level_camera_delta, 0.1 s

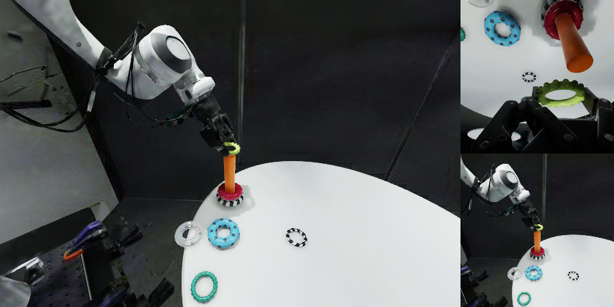R -4 237 468, 49 86 -14, 33 -3 94, 65. Camera 473, -1 48 88, 100 1 0

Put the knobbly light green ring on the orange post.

R502503521496496497487
